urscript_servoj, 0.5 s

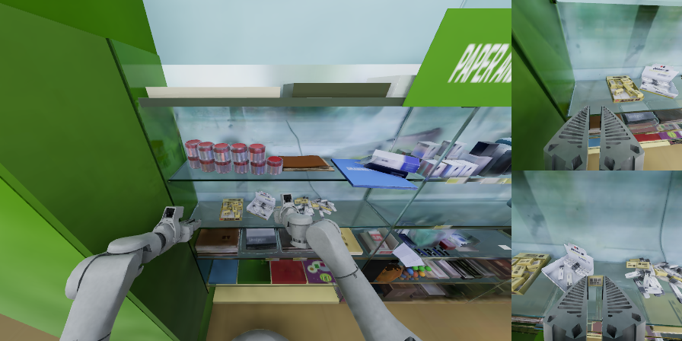R joints -51 -11 -20 -124 35 -60 -41, 617 -103 81, 82 3 -57, 6 -100 3, 34. L joints 72 8 -16 -145 -1 69 -22, 521 302 98, 81 -8 -59, -10 -99 0, 25. Base. Camera 58 25 638, 87 0 -50, -1 -100 0
servoj([-0.8891, -0.1904, -0.3522, -2.1707, 0.6025, -1.0498, -0.7098]) # right
rq_move(183) # right
servoj([1.2580, 0.1409, -0.2879, -2.5282, -0.0145, 1.2061, -0.3816]) # left
rq_move(203) # left
set_base([0.000, 0.000, 0.0000])

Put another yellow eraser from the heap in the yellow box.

servoj([-0.8040, -0.0424, -0.5990, -1.9913, 0.5000, -0.9272, -0.7731]) # right
rq_move(194) # right
rq_move(202) # left
set_base([0.000, 0.000, -0.0002])
